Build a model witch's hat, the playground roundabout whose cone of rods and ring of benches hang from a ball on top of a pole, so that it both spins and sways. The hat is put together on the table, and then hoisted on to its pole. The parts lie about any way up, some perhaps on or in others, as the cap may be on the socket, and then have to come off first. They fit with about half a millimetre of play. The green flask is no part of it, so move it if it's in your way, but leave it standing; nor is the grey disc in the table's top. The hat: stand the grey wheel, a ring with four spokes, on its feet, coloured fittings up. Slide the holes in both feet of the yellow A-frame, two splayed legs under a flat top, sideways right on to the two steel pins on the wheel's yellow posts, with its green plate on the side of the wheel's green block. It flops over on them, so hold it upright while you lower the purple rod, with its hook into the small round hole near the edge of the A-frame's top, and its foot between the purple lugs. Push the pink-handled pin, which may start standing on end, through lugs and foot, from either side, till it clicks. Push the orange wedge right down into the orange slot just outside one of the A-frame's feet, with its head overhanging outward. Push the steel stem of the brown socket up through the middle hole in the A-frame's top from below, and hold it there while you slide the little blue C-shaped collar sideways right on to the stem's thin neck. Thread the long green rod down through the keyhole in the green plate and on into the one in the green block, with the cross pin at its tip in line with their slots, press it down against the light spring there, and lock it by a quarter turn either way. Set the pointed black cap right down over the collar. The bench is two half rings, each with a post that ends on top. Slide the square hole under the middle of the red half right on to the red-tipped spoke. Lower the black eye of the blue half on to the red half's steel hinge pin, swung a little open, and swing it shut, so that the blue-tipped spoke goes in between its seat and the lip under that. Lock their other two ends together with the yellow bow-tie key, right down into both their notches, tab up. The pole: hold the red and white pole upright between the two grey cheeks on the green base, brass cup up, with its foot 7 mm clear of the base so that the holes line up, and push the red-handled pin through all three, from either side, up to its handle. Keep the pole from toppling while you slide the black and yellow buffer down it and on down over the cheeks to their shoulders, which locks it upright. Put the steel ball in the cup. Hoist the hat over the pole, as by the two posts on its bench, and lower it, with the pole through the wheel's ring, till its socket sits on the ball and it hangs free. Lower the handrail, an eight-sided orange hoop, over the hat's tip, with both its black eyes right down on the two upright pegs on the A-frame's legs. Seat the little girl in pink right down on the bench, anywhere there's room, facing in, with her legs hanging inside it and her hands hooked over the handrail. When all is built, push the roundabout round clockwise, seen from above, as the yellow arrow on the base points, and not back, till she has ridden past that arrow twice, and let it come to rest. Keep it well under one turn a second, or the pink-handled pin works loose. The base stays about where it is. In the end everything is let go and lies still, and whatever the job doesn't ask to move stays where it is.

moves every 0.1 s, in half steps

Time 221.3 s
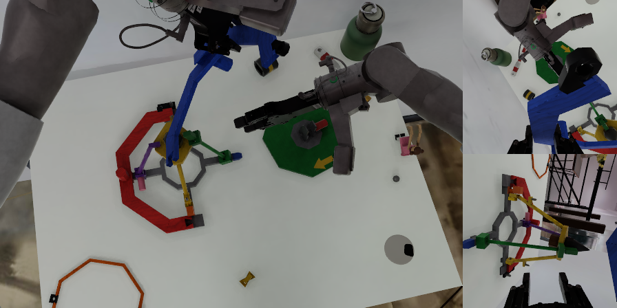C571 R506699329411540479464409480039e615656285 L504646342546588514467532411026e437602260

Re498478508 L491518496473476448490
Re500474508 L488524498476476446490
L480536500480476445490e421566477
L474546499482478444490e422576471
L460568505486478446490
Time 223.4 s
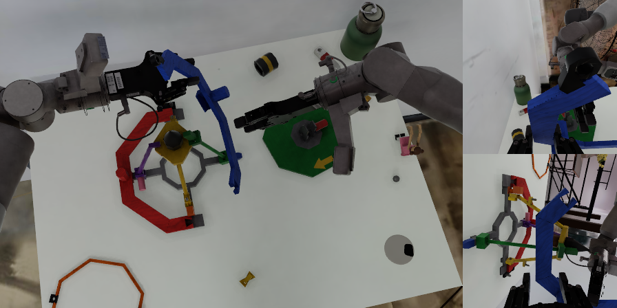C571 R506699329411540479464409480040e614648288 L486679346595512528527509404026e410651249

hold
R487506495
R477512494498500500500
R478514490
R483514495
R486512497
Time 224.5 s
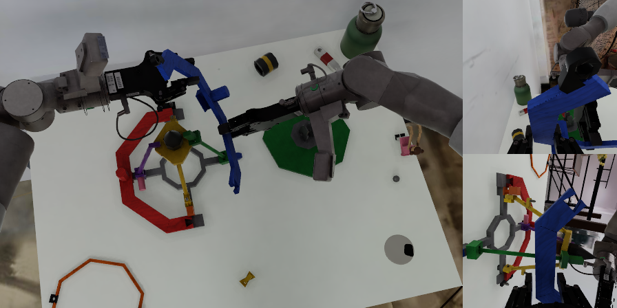C571 R498702327410540480464409481034e610648290 L486679346595512528527509404026e410651249

R496502497
R500502502500500500466
R502504502500502500467
R502502502500502500475
R502502502500500500474
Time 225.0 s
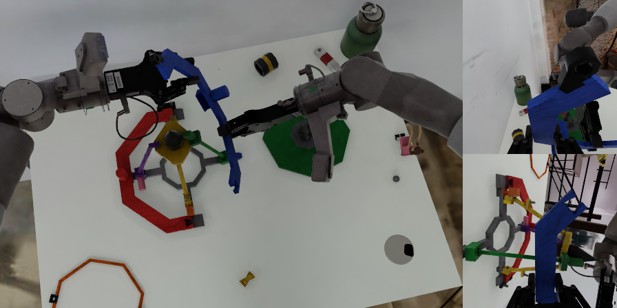C571 R498702327411540479464409481026e610648290 L486679346595512528527509404026e410651249

R502502502500500500474
hold
hold
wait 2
L500500498500500500514
L500500498500500500508
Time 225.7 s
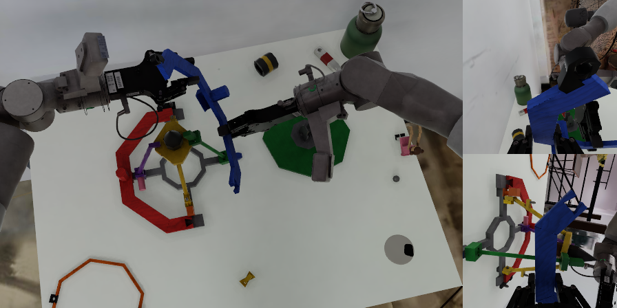C571 R498703327411540479464409481026e610648290 L486679346595512528527509404030e410651249

L500500500500500500506
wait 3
L496500499
L490498498
L479498494500500500504
L473496493
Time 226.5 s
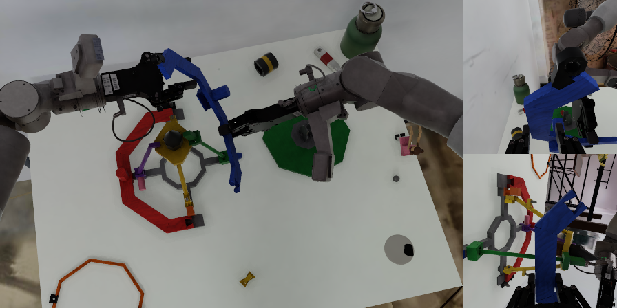C571 R498703327411540479464409482026e610648290 L484679345595512527526509404035e409651248

L480496498
L484496499
L484496497
L480496496
L482496497
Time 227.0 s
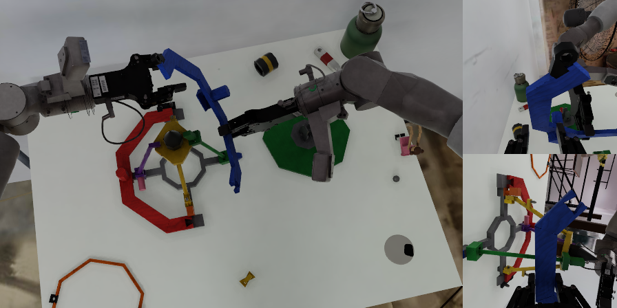C571 R498703327411540479464409481026e610648290 L480679344595512527526509404037e408650247

L484494499
L486494499
L486496499
L490498498
L494498501
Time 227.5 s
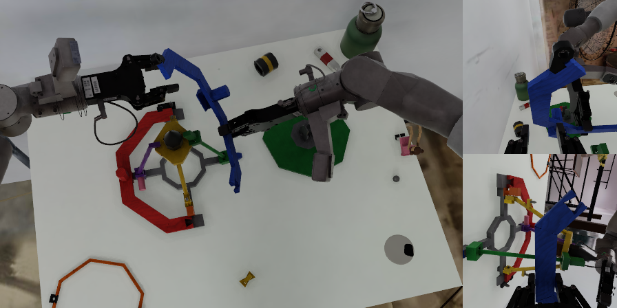C571 R498703327411540479464409481026e610648290 L477678343595512528527509404037e407650245

hold
hold
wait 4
L499494485500502502500
L496490469499504506500
L489482439500508512500
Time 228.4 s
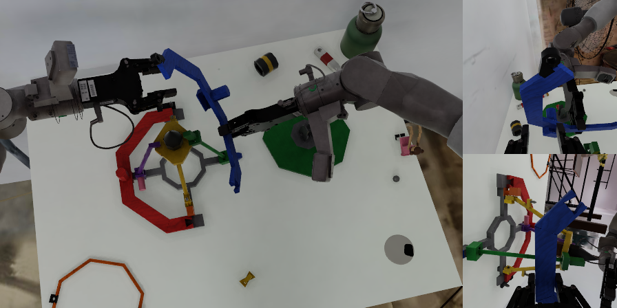C571 R498703327411540479464409481026e610648290 L477677341596514526525509404037e405649244

L486476416501512516500
R502506498499504494490 L480486411502518523500
R507510497498508487490 L478502412503522527500
R512518492497514473490 L476520424503522529500
R516526489495520462490e519456496 L474530432501522529500
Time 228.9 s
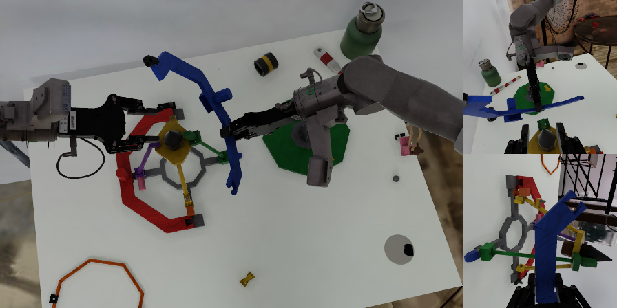C571 R499706327416552486449415487026e612645290 L471677318593536509504515401037e397640232

R519526483494522456490 L475538438500522531500
R524528482495522452490 L474540444502522531500
R520526481495522452490 L475542448503522529500
R518528481493522452490 L475546448501524529500
R516528479493522452490 L475550450500524531500
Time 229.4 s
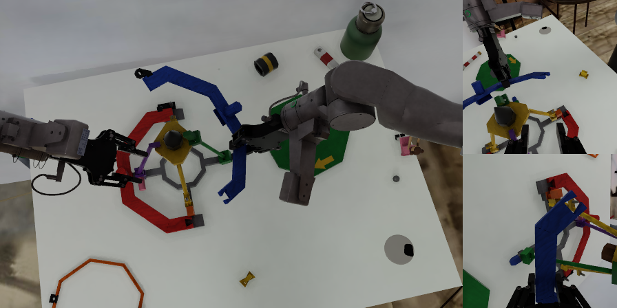C571 R505715323444583498417444507026e610634291 L464689304580560492480514403037e396636230

R518528481495522452490 L476552455502524531500
R518528481495522452490e444486524 L478556457502524531500
R518530481493522452490e434492526 L475558461500524531500
R514530478493524452490 L477566469501524529500
R516532483495524452490 L476574479500522531500
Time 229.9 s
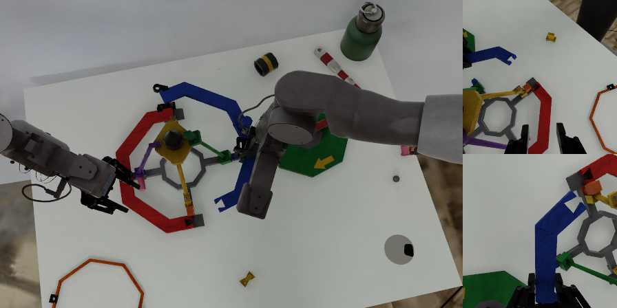C571 R511722319485599501406485530026e596630297 L457704296557579479458507410037e399630234

R510538488495516462490 L481588504501520527500
R507544493497512475490 L485600524500518522500
R507540497498506487490e460496505 L497592518497512516500e541506563
R505530497e475490501 L507578505498506510500e532500547
R506512503 L505550497499504506500
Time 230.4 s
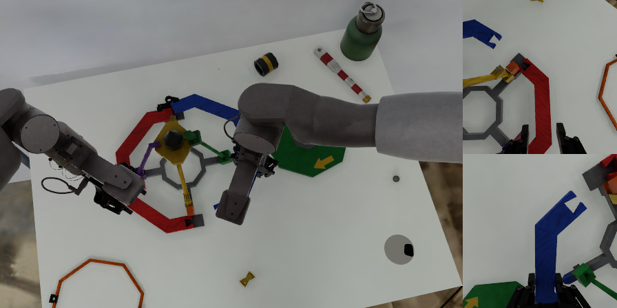C571 R512730317499600500407500536026e584629299 L456725299543587474447500415037e406632245

R504504503 L505530493
L505516495
Re492492500 L503508496e505492505
Re492492500 L500504498e504490503
hold
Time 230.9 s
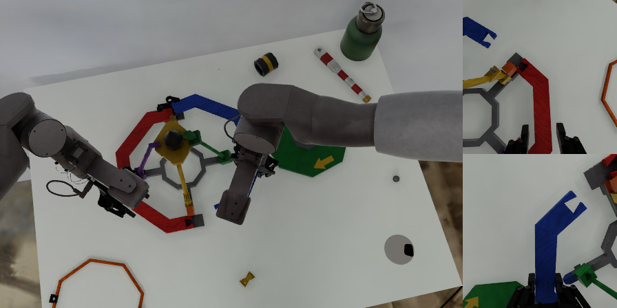C571 R513730317500600500407500536026e583628299 L457727298542587473447500415037e407631247

hold
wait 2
L507512495
L510522492
L512526488
L510522490
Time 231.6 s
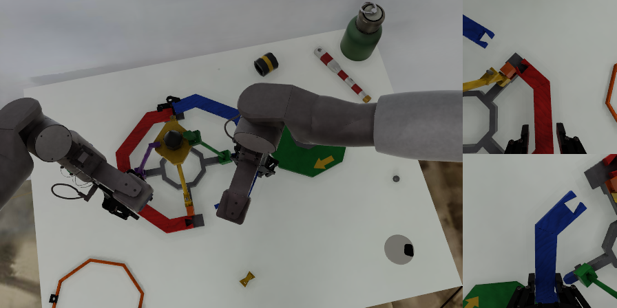C571 R513731318500600500407500537026e583628299 L458731297542587474447500415037e407632247

L510518490
L508516491e505496505
L506514491e505496507
L505512493500500500496
L507512495
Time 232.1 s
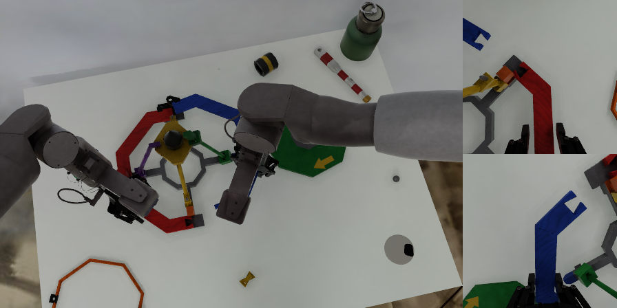C571 R513731318500600500407500537026e583628299 L460734296542587474447500415035e408633248

L505510495
L503508494
L501504496498500500466
L501502496498500502466
L500502498500500502475
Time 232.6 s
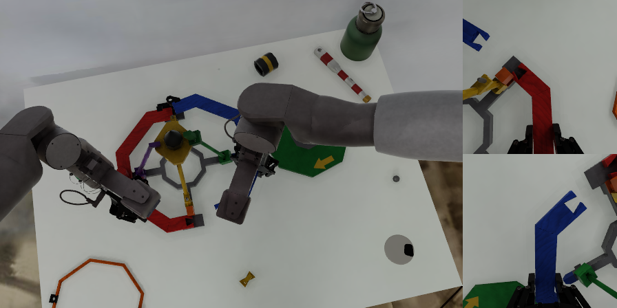C571 R513731318500600500407500537026e583628299 L460735296542587474447500415026e408633249

L500502498500500500475
L500502498500500500475
L498500498
L498500498
L500500498
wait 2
R498506500
R498510500
R500510498
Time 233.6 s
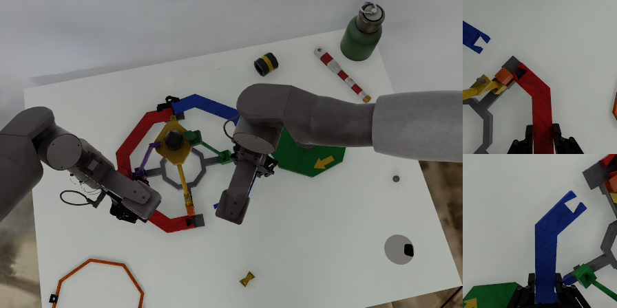C571 R512731318499600500407500537026e582629299 L460735296542587474447500415026e408633249

R502508498
R500506500e490490500
R500508500e488488500
R502504502
R502504500
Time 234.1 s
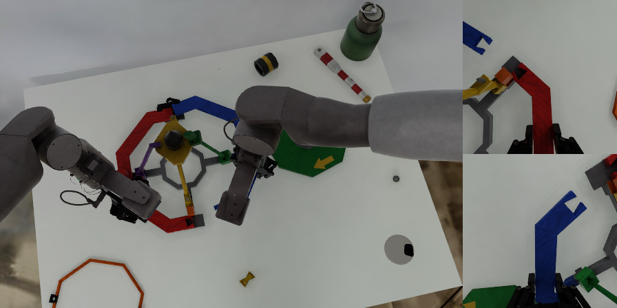C571 R512733318500600500407500537026e581627299 L460735296542587474447500415026e408633249

R502504500
R500504500
R500506500
R500506500
R500510500e490496500
R500514500e490496500
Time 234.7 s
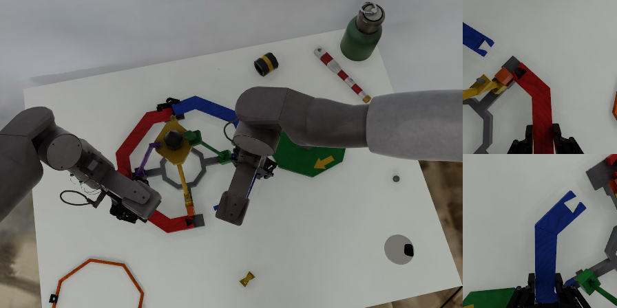C571 R512734318500600499407500537026e580627299 L460735296542587474447500415026e408633249

R502510500
R502508500
R500506498
R500506498
R500506498
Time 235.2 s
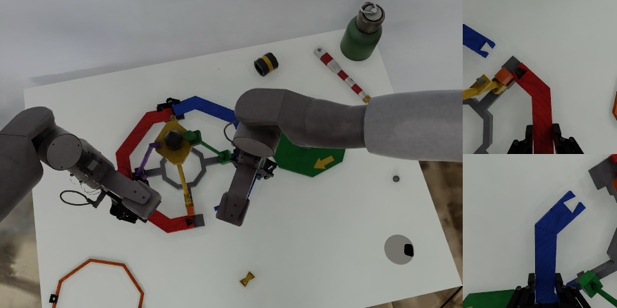C571 R512736318500600500407500537026e579627299 L460735296542587474447500415026e408633249

R500504498
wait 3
R500500500
R500496500
R500492500
R500488500
R498490500
R498494500
hold
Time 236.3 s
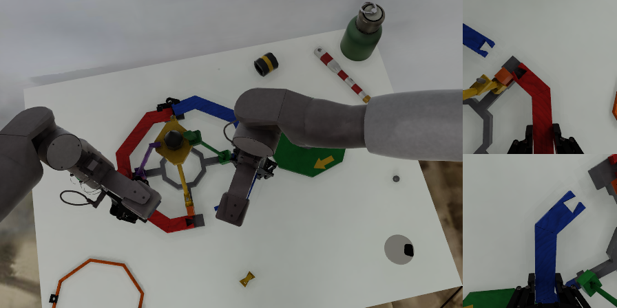C571 R512735318500600500407500536026e579627299 L460735296542587474447500415026e408633249

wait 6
R502502500
R502506500
R502506500
R502508500
R502508500
R502508500
R502508502
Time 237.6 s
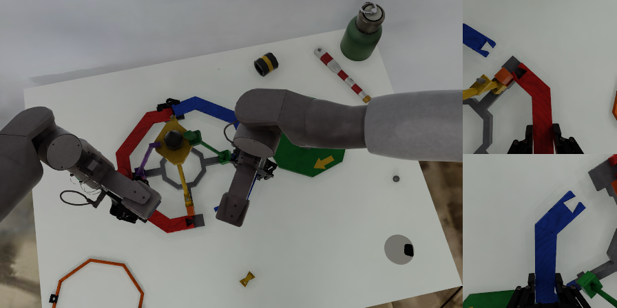C571 R512735317499600499407500537026e580627299 L460735296542587474447500415026e408633249

R502508502
R502512502
R500514500
R500514500
R502510500
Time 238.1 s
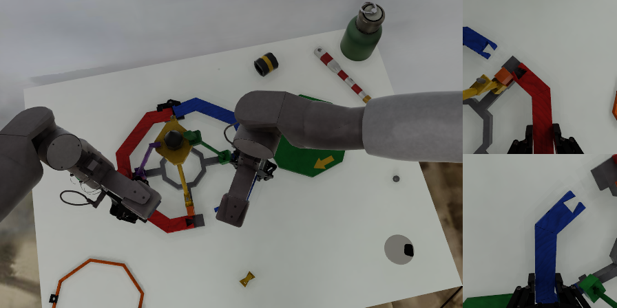C571 R512737317499600499407500537026e579628299 L460735296542587474447500415026e408633249

R502508500
R502506500
R500504500
R500504500
R502504500
hold
hold
R500500500
hold
hold
hold
R500502500
hold
R500504500
R500506500
R500504500
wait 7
R500500500
R500496500
R500490500
R500484500
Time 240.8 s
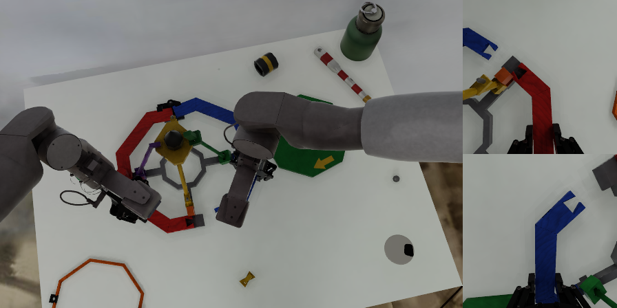C571 R512737317500600500407500536026e579628299 L460735296542587474447500415026e408633249

R500480500
R498476500
R498484500
R498492500
R498496500
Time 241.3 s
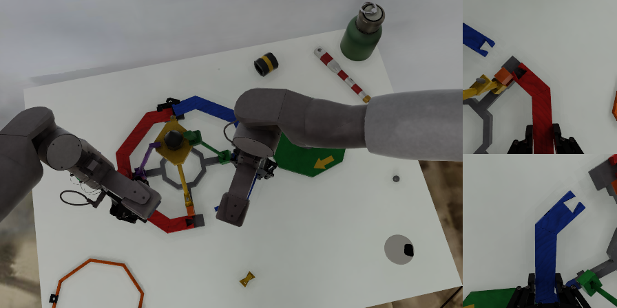C571 R512734317500600500407500536026e580627299 L460735296542587474447500415026e408633249

R498496500
R498496500
R498496500
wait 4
R502502500
R502504500
R502506500
R500508500
R500508500
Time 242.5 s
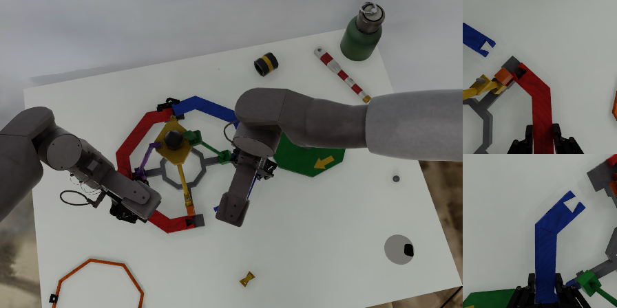C571 R512734317499600499407500537026e580627299 L460735296542587474447500415026e408633249

R502508502
R502508502
R502508502
R502512500
R502514502
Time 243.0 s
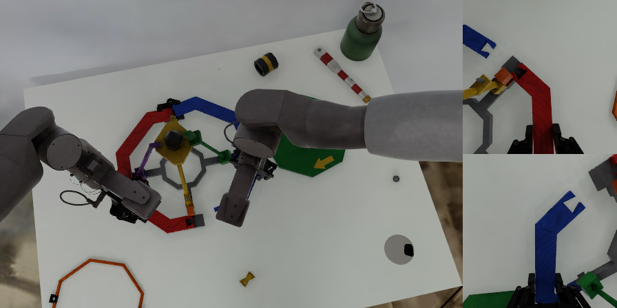C571 R512736317499600499407500537026e580628299 L460735296542587474447500415026e408633249

R502514500
R500510500
R500508500
R500508500
R502506500
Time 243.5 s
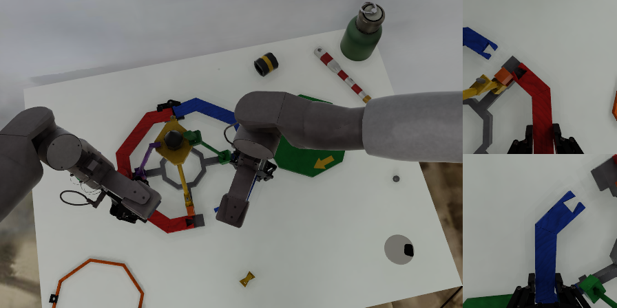C571 R512737317499600499407500537026e579628299 L460735296542587474447500415026e408633249

R502504500
R500504502
R500504502
hold
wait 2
R496496497496502501490
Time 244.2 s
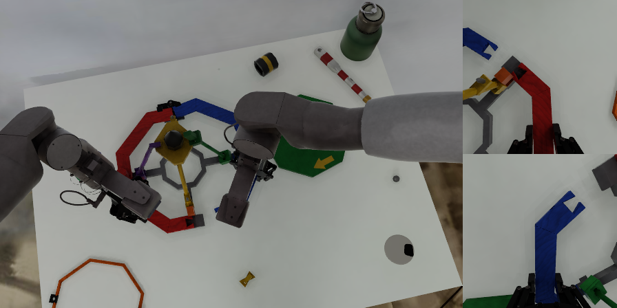C571 R512738317500600499407500537026e579629299 L460735296542587474447500415026e408633249

R495492493494504501490
R492490490492506500490
R492490490492506500490
R490494490494506501490
R490496490498508500490
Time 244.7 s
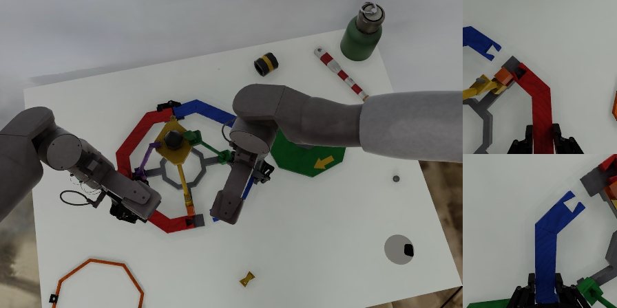C571 R511736315499600494409502541026e578629300 L460735296542587474447500415026e408633249

R490498490500506500490
R490498490500506500490
R488498490500508500490
R491498492
R493498493500504502490
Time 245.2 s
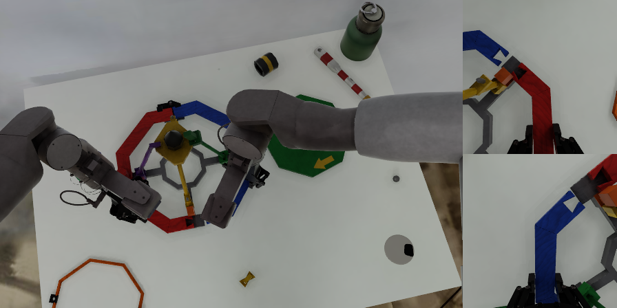C571 R509736313499600494411502545026e577629300 L460735296542587474447500415026e408633249

R489498492500506502490
R491498492e490490500
R491498492500506500490e488490500
R491498492500506498490
R493498495
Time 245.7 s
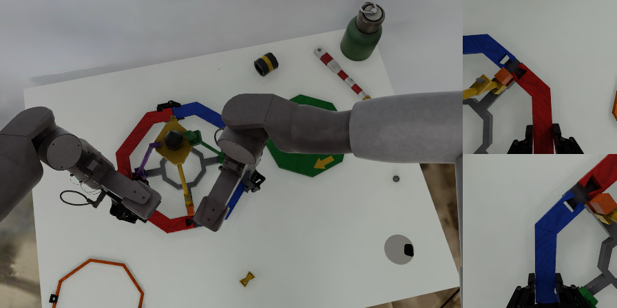C571 R507736311499600494413502550026e575628300 L460735296542587474447500415026e408633249

R491498494500504500490
R489498492500506500490
R488498490500508500490
R488498490500506502490
R493498495
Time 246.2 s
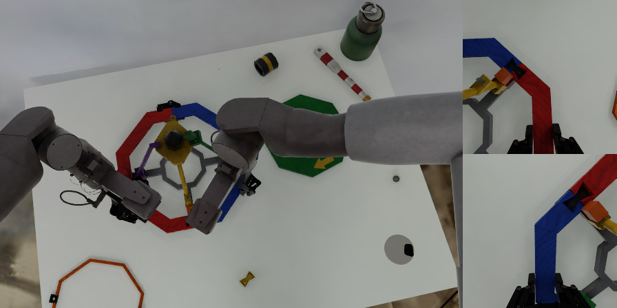C571 R505736310499600494415502553026e574629300 L460735296542587474447500415026e408633249

R496498497
R496498497
R496498497
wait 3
R498498500500500500514 L500500500500500500514
R498498500500500500507 L500500500500500500508
R498498500500500500506 L500500500500500500506
R504502501
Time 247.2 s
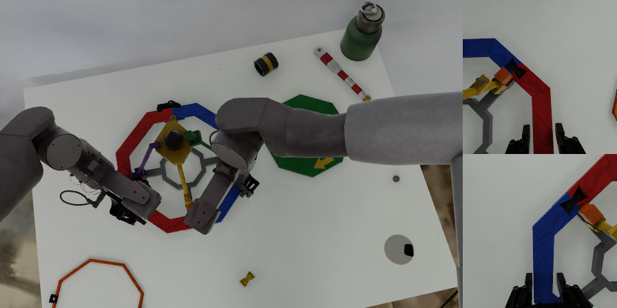C571 R504736309498600494416501554033e574629300 L460735296542587474447500415034e408633249

R504502501
R504502501
R504496501 L498496502
R504490501 L495492503
R502480502500500500504 L491482506500500500504
R501474504 L488474510
R499464504 L485466515
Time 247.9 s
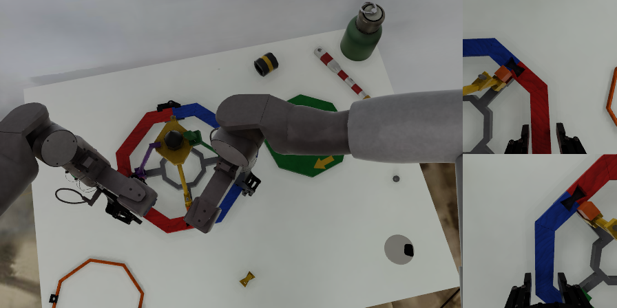C571 R505732310499600494416502554036e575627299 L458732296542587473447499415037e408632248

R500460502 L483462515
R499468504 L487470514
R499480504 L492480511
R500490502 L497490506
R498496500 L497494506
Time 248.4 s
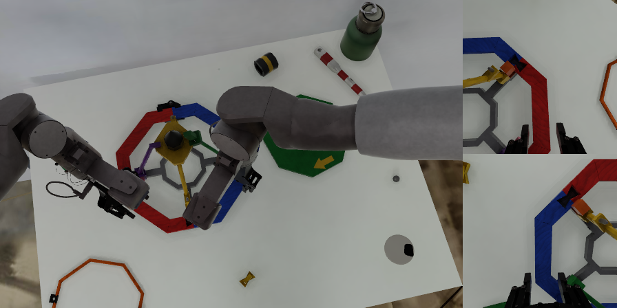C571 R504727310498600494416502553037e577623299 L456727298542587473447499415037e407630247

L499496504
L499496504
L500498502
L500498502
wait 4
R505496507501502504500 L505498497504508499500
R510492514502502509500 L511498494509516496500
R519482528503506515500 L523498486516532493495
R525474537504508519500 L528498481520542492495
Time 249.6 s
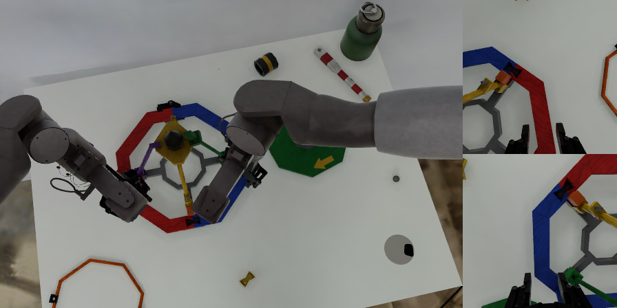C571 R506725312492600495417496555037e582623299 L458727297540588474437507423036e407630247

R532468547508510524500 L535494478523550488500
R534466547507508526500 L537494479525554488500
R536466548507510526500 L539494477525556488500
R535468550507510526500 L542496473523556486500
R529472540506508522500 L542496473523556486500
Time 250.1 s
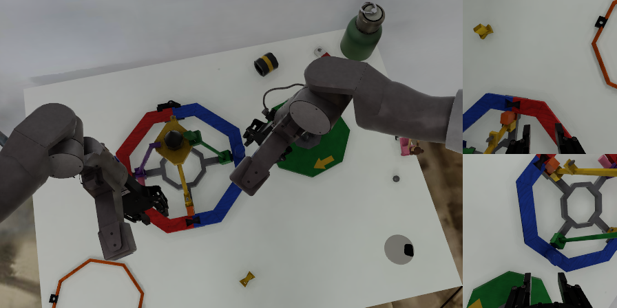C571 R514717325469595503426474561037e603623293 L467726292536590476409529471033e406631246

R524476535505508517500 L540496473523556488500
R514484521504504513500 L541496475523558488500
R510490514503502507500 L543496476521558488500
R503496505 L544494474521556488500
R499498504 L544494474521556488500
